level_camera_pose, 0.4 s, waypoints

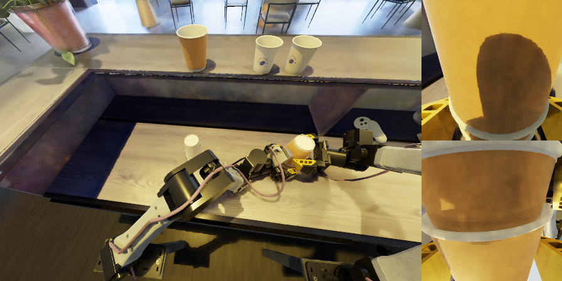R 292 465 253, -93 15 33, -34 -3 -94, 85. L 286 535 253, 95 11 29, 29 0 -96, 85. Camera 567, -3 84 55, 100 4 0
R573616313407515533466497406085 L571634313595511529529500404085

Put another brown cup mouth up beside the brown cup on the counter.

R573616313406512532468496406075 L572635313595513530530499405079
